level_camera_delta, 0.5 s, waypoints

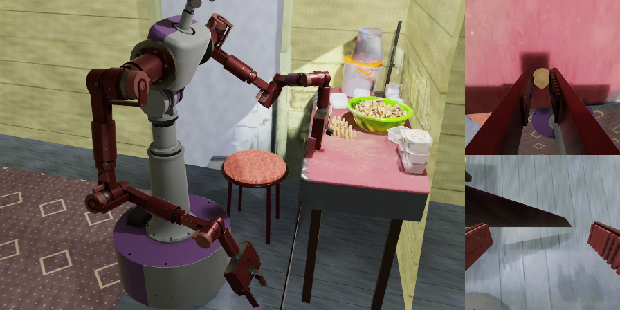R 90 1079 1001, 48 86 -18, -34 -1 -94, 92. L 360 783 1525, 0 100 0, -34 0 -94, 15. Base. Head 47 47. Camera 804, 0 48 88, 100 0 0

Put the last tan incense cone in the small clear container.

R500500500500500500500 L504441512500500500498 B500500500
